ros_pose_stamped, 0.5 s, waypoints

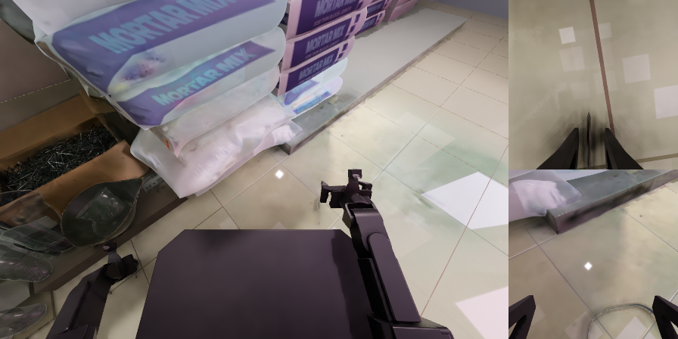R 453 -267 263, 85 -8 -52, -2 -99 13, 99. L 206 522 13, 21 11 -97, 50 -87 1, 21. Base. Camera 220 23 770, 50 0 -87, 0 -100 0
right_pose: {position: {x: 0.4535, y: -0.2674, z: 0.2627}, orientation: {x: 0.872, y: 0.025, z: 0.485, w: 0.062}}
right_gripper: {position: 0.0992}
left_pose: {position: {x: 0.2063, y: 0.5216, z: 0.0131}, orientation: {x: -0.959, y: -0.257, z: -0.114, w: 0.025}}
left_gripper: {position: 0.0210}
base: {forward: 0.0000, left: 0.0000, turn_left: 0.000}

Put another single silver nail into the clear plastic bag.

right_pose: {position: {x: 0.4535, y: -0.2674, z: 0.2630}, orientation: {x: 0.872, y: 0.024, z: 0.486, w: 0.062}}
left_pose: {position: {x: 0.2096, y: 0.5260, z: 0.0135}, orientation: {x: -0.959, y: -0.256, z: -0.116, w: 0.026}}
left_gripper: {position: 0.0215}
base: {forward: 0.0000, left: 0.0000, turn_left: -0.001}
